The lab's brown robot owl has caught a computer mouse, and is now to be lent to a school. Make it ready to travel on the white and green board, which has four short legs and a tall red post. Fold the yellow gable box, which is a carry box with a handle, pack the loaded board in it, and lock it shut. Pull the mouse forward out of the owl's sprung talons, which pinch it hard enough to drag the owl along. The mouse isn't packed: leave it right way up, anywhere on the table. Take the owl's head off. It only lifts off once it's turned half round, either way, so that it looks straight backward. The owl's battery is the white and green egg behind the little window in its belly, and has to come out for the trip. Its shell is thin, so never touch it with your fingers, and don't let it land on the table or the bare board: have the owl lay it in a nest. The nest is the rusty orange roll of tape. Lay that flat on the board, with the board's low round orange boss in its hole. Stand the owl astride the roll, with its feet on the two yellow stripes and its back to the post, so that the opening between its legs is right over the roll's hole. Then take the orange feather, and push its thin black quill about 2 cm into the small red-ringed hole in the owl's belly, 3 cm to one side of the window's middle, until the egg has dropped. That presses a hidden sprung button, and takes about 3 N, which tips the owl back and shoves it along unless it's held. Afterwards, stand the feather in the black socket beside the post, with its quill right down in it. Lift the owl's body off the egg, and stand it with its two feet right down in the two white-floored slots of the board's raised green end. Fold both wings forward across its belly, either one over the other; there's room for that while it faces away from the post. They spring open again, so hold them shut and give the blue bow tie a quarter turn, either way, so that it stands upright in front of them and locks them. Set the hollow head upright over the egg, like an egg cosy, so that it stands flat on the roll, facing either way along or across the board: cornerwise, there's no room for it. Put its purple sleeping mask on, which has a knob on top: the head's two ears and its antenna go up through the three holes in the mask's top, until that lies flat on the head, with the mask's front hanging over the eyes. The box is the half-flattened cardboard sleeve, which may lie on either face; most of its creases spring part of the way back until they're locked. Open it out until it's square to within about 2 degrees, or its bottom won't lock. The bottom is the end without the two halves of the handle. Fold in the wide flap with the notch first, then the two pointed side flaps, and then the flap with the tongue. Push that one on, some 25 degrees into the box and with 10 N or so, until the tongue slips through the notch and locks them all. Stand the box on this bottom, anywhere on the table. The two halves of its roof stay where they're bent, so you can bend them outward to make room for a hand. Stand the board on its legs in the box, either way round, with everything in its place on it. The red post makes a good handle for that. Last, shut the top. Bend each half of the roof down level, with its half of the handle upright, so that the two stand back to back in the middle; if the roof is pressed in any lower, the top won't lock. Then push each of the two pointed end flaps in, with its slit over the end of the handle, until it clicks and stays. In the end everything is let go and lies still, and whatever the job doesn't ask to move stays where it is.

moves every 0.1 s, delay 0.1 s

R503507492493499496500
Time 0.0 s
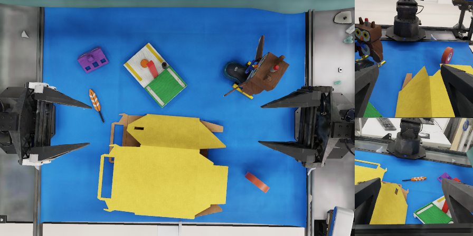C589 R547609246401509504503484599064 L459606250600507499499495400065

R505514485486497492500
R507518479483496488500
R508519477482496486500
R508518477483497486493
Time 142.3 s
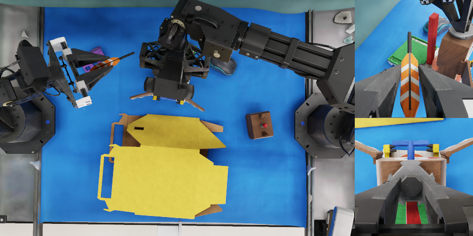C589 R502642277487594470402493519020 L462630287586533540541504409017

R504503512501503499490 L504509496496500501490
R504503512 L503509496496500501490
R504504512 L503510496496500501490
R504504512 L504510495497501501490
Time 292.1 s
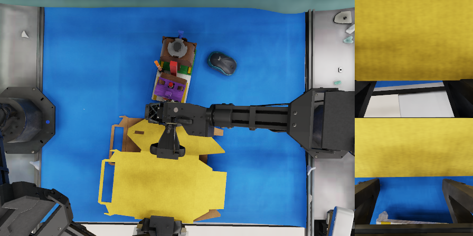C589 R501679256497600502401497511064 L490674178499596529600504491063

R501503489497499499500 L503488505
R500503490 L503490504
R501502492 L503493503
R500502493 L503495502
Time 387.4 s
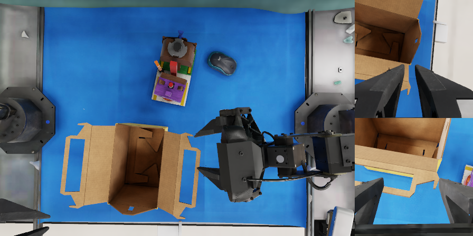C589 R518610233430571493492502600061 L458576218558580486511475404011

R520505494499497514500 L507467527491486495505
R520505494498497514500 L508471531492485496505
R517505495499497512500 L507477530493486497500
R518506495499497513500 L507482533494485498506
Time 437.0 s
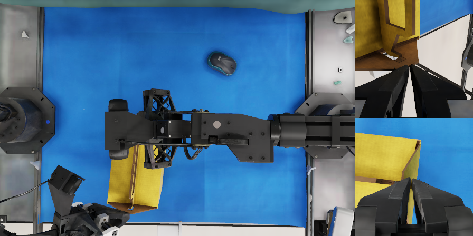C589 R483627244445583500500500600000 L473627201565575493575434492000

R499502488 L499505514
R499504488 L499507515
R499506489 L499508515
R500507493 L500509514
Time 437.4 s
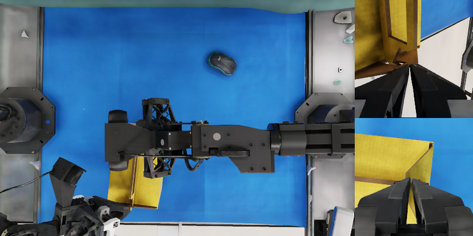C589 R482626239444583500500500600000 L473627204565575493575434492000

R501507497 L499509514
R502506499 L498507510
R502507499 L498505507
R503501510 L498504504
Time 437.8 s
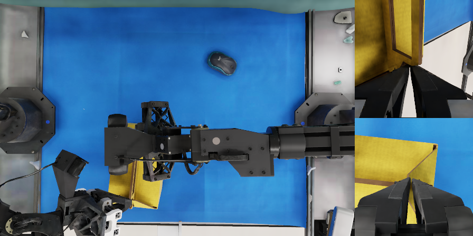C589 R482626238443582500500500600000 L474629207565575493575434492000

R504497520 L498504504
R509488528 L497499494
R512477533 L496495483
R518464525501502501535 L493488478
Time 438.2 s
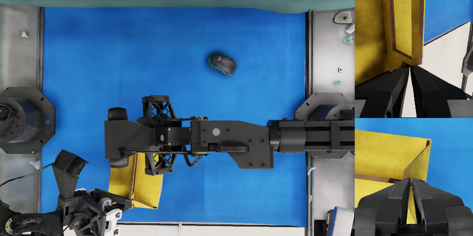C589 R484626242446584499499500600000 L474628206565576493575434493000

R522458515501502502535 L490485477
R524457507501500502525 L490484481
R521464504501500501536 L485481491501500501534
R516472503500500501531 L481479497501500501534
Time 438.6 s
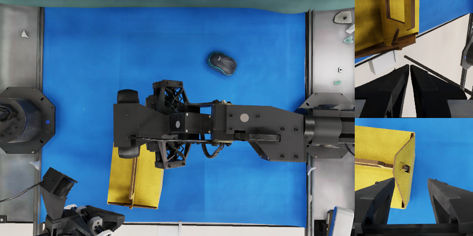C589 R490615246445584500500500600040 L470623199565576494575435492004

R512479505500500501518 L480477501500500500526
R509483505 L482478501499501499507
R508485507 L486485500
R506489507 L489487500500501500531
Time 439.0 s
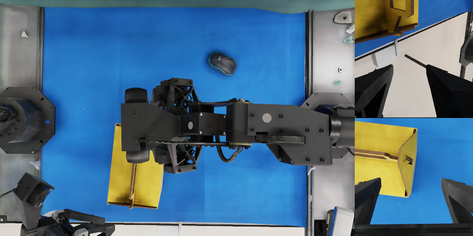C589 R494610246446584499499500600064 L464617200565576494576435492034

R504492507 L491489500500501500531
R502493507 L492491500500501500519
R502495506 L493491500
R502495507 L493492500
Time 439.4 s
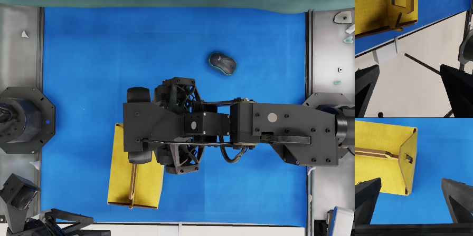C589 R494609246445584499499500600064 L462613200565576494576435493064

R502495507 L493492499
R502495506 L493492499
R502495506 L495494499
R502495505 L497496500
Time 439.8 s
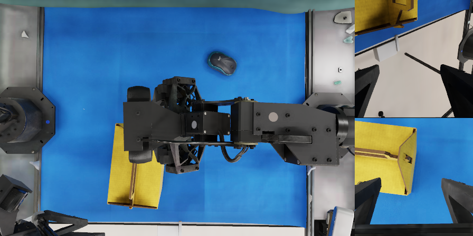C589 R494609246445584500499500600064 L460611200565576494576435493064

R502495504 L498498500
R502496504 L499499499
R502497504 L499500498
R501496504
R501497504
R501497504
R501497504
R501497504
R501497504
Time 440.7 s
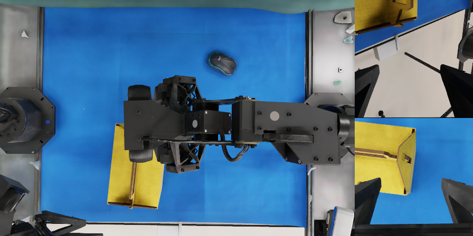C589 R494608246445584500499500600064 L459611200565576494576435492064

R501497504
R502497504
R502497504
R501497504
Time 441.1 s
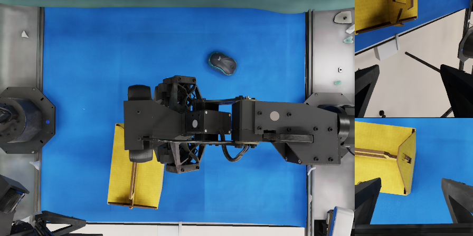C589 R494608247445584500499500600064 L459611200565576494576435492064

R501497503
R501497504
R501497504
R502497504
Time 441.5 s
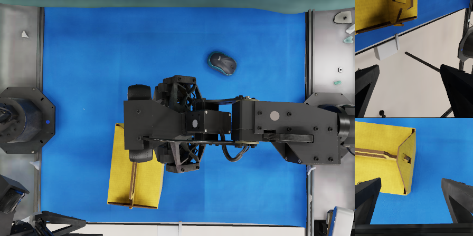C589 R494608247445584500499500600064 L459611200565576494576435492064

R501497504
R501497503
R502497504
R501497504
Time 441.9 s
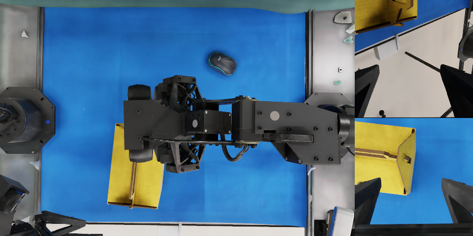C589 R494608247445584500499500600064 L459611200565576494576435492064

R501497504
done
